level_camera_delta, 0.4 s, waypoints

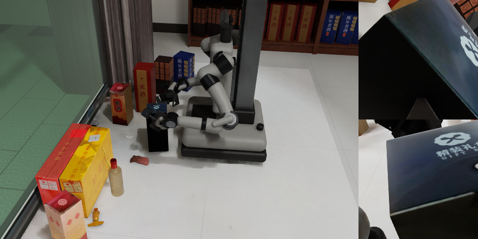R -81 1123 1785, -17 7 -98, -96 21 18, 90. L -127 1119 1653, -24 32 92, 57 -72 40, 0. Base. Camera 1379, 0 56 83, 100 0 0

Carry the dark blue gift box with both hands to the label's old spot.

R510506484495496501499 L512508508505502500500 B500500500
